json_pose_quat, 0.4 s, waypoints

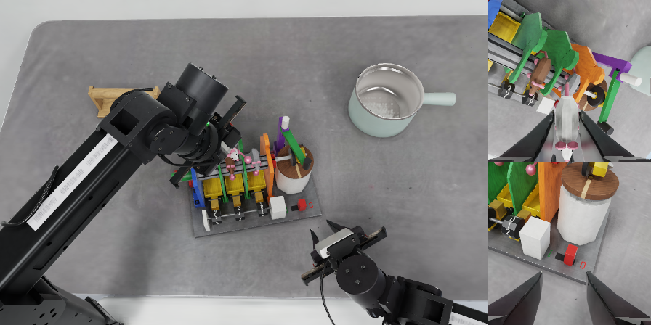R 195 -124 115, 76 37 -54, 49 -86 10, 33. L 300 55 258, 31 -32 -89, 62 -65 45, 16. Camera -1 2 866, 41 4 -91, 2 -100 -3
{"right": {"position": [0.195, -0.124, 0.115], "rotation": [0.082, -0.841, -0.248, -0.474], "gripper": 0.033}, "left": {"position": [0.300, 0.055, 0.258], "rotation": [0.212, 0.903, 0.363, 0.088], "gripper": 0.016}}

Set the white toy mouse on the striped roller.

{"right": {"position": [0.227, -0.115, 0.074], "rotation": [0.138, -0.898, -0.129, -0.397], "gripper": 0.032}, "left": {"position": [0.316, 0.080, 0.265], "rotation": [0.121, 0.940, 0.252, 0.197], "gripper": 0.000}}
